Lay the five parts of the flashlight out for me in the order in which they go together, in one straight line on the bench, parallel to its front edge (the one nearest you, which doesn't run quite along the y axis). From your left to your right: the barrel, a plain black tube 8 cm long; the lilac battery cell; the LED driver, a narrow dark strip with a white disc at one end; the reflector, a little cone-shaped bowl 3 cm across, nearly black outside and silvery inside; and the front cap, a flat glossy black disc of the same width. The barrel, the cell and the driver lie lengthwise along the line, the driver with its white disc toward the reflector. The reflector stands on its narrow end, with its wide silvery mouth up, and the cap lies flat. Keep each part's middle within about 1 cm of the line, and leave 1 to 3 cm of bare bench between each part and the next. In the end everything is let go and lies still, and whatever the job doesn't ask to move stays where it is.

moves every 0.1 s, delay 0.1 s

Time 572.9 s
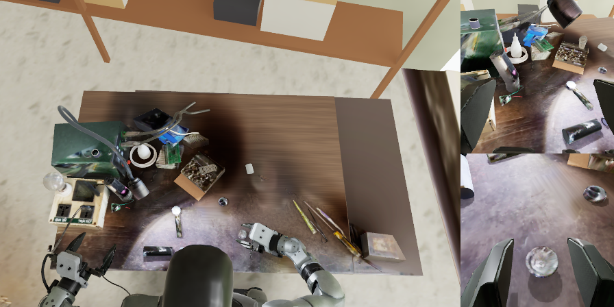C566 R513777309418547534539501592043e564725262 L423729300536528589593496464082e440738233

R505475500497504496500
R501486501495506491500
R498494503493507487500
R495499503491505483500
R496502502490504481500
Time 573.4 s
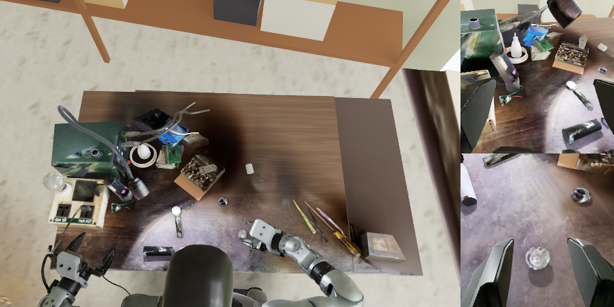C566 R514769309429560536545501589043e570715263 L423729300536528589593496464082e440738233

R499504500489503480500
R500504499488503479500
R501505498487501478500
R501504497487500477500e483502529
R504505497486499475500e477503533
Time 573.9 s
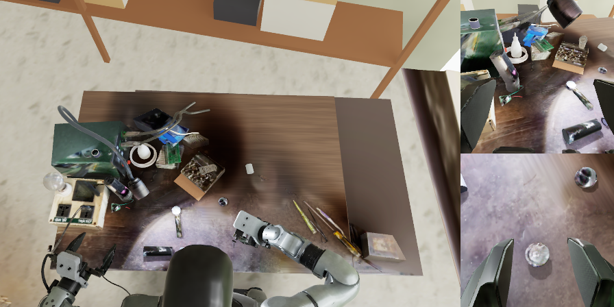C566 R512770309451584525546501589043e565711274 L423729300536528589593496464082e440738233

R505503500487499473500
R508501503488498473500
R510503500487498472500
R510503499490499478500
R509502499493500483500
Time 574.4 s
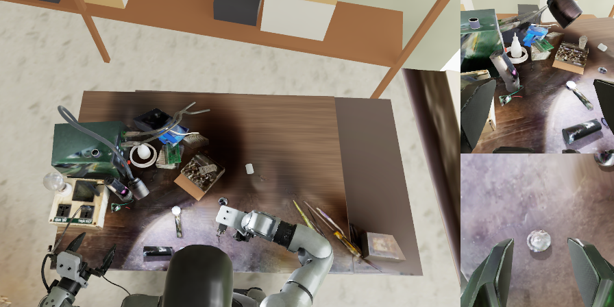C566 R511771309484598507540500592043e553711287 L423729300536528589593496464082e440738233

R508500501497501491500
R503498503499500496500
R502497504
R501497505
R500496506
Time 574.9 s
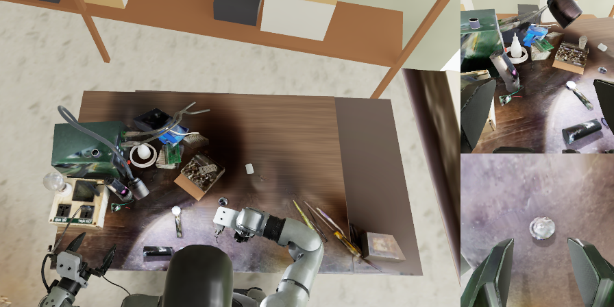C566 R514772308492600503540501592043e549711291 L423729300536528589593496464082e440738233

R499496506
R499497505
R500498503
R499499502
hold
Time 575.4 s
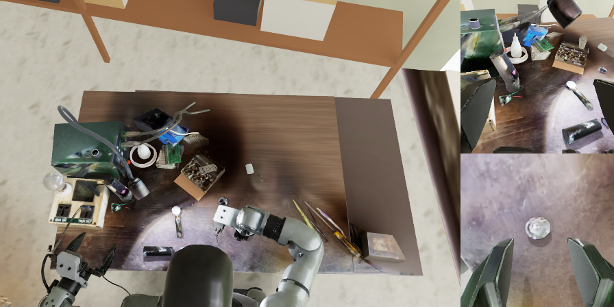C566 R514771309492600504540500592043e549710290 L423729300536528589593496464082e440738233

hold
R501499499501500503500
R503500497502500505500
R505507495503500507500
R504514494503500508500
R502521498503499506500
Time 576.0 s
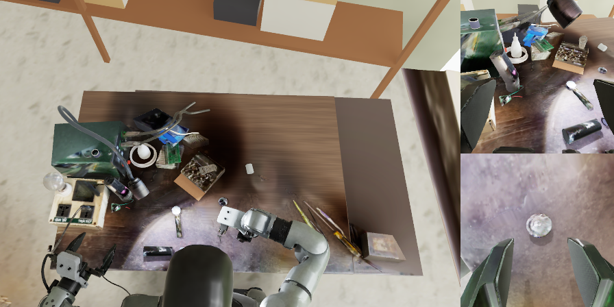C566 R515772308487599505542501591043e552711288 L423729300536528589593496464082e440738233

R499525500502499503500
R498525500
R500523499
R501517499
R501512498
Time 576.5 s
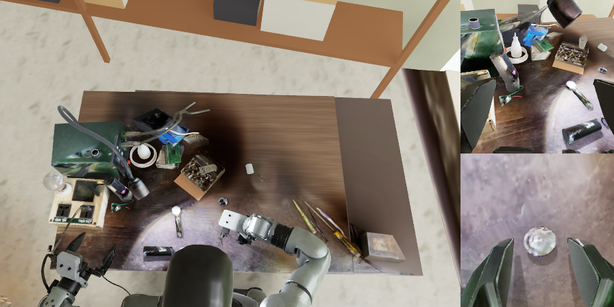C566 R514781309482598508541500591043e553715286 L423729300536528589593496464082e440738233

R502507497
R502505496
R502504496499499499473
R502504496499499499474
R502504496499500499484
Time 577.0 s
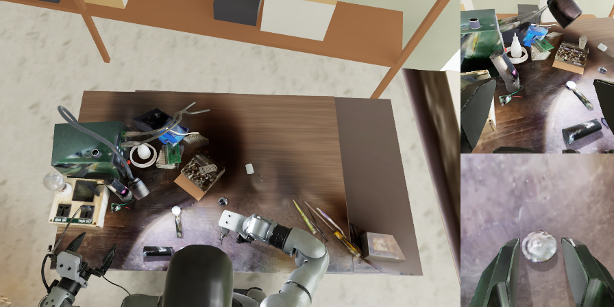C566 R514782309482598508541500591028e553716286 L423729300536528589593496464082e440738233

R502503497499500500490
R501503496499500500490
R501503497499500500490
R501498497
R501493497
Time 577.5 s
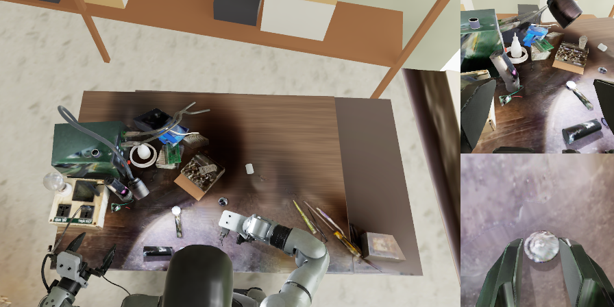C566 R514782309482598508541500591028e553715286 L423729300536528589593496464082e440738233

R501481496
R500470499
R497470502
R497478502
R497487502
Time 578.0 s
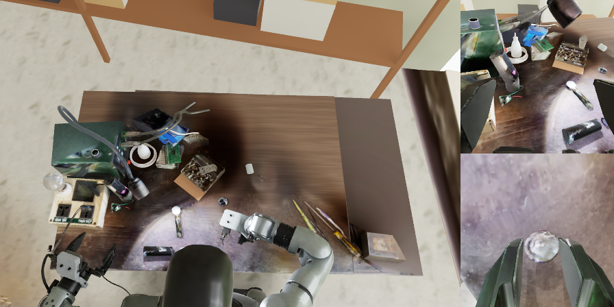C566 R515775307483598507541501591028e555712286 L423729300536528589593496464082e440738233

R499492503
R498494503
R498495504
R498495504
R498496504
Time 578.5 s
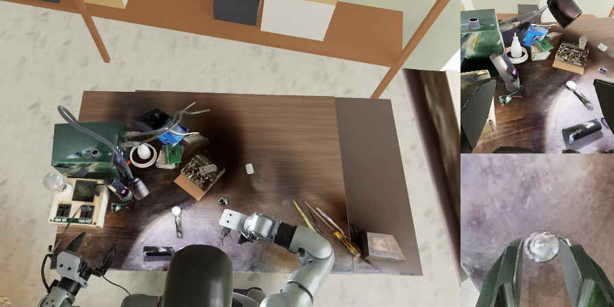C566 R515774307483598507541501591028e555712286 L423729300536528589593496464082e440738233

R499497503
R499498501
hold
hold
hold
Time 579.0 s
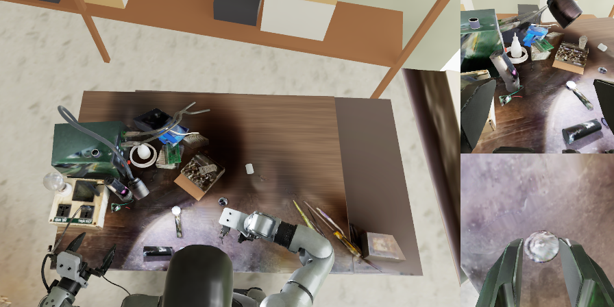C566 R515773308482598508541500591028e555711286 L423729300536528589593496464082e440738233

hold
R503500496
R506500491
R513500479
R518501468
R517505467
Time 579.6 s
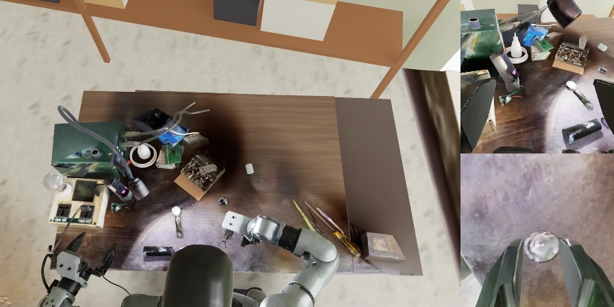C566 R520773302483598508542500591028e559712283 L423729300536528589593496464082e440738233

R512509471
R505516483
R502521492
R501523497
R503522497
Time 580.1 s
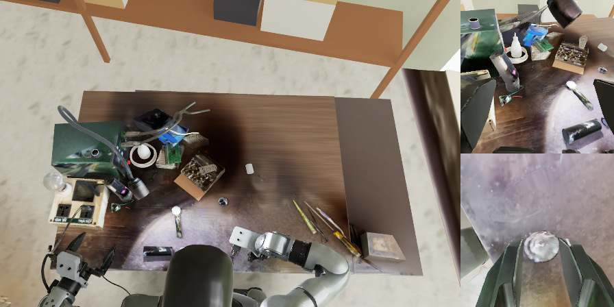C566 R522778296481598509541500591028e563713277 L423729300536528589593496464082e440738233

R502516496
R502512496
R502507495
R502505495
R501504495
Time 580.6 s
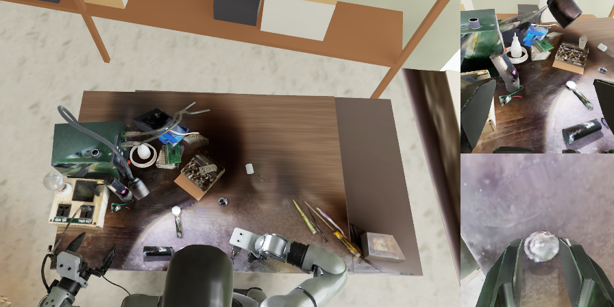C566 R522782296482598509541499591028e563715276 L423729300536528589593496464082e440738233

R501504495
R501504495
R501503496
R501502497
R501502498
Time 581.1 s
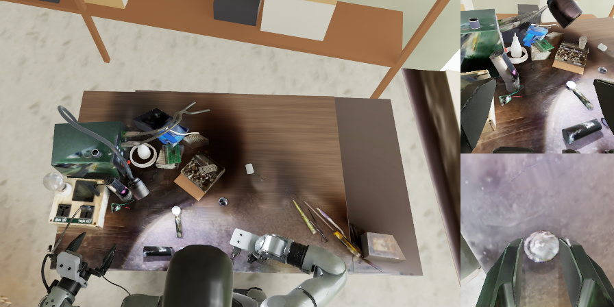C566 R522782295482598508541500591028e563715276 L423729300536528589593496464082e440738233

R501502498
R501502498
R501502498
R501502498
R501501498
R501501498
R501501498
R501502498
R500501498499500499517
R501501498499500499517
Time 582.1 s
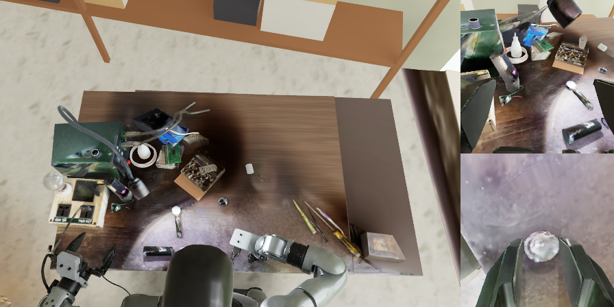C566 R522783295482598508541500591029e563715276 L423729300536528589593496464082e440738233

R501501498500500499512
hold
hold
hold
hold
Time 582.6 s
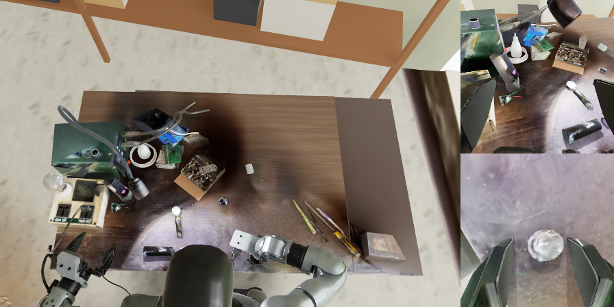C566 R523783295483598508541500591043e563716276 L423729300536528589593496464082e440738233

R500494501
R500490501
R500478502
R500470502500501501500
R495470511501504503500
R489476519502506506500
